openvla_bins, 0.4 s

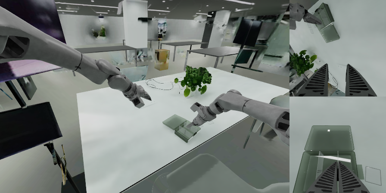R 324 224 872, -28 58 76, 78 -32 53, 1. L 8 35 777, 40 34 85, -82 55 16, 56. Base. Camera 671, 0 -87 -50

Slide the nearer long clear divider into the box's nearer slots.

128 127 128 128 128 128 0 128 128 128 128 128 128 122 128 128 128
